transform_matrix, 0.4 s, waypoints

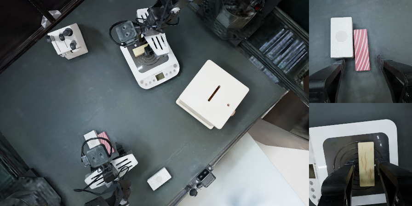R 117 -150 46, 15 37 -92, 93 -37 0, 30. L -40 165 16, 61 -18 -78, -28 -96 0, 56. Camera -103 15 717, 10 -9 -99, -70 -71 0
right matrix: 0.339 0.929 0.146 0.117 0.853 -0.369 0.368 -0.150 0.396 0.000 -0.918 0.046; gripper: 0.030
left matrix: 0.744 -0.281 0.606 -0.040 -0.219 -0.960 -0.175 0.165 0.631 -0.003 -0.776 0.016; gripper: 0.056

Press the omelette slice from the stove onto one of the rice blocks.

right matrix: 0.337 0.930 0.146 0.118 0.858 -0.367 0.360 -0.153 0.388 0.004 -0.921 0.045; gripper: 0.000
left matrix: 0.739 -0.279 0.613 -0.016 -0.216 -0.960 -0.176 0.159 0.638 -0.003 -0.770 0.018
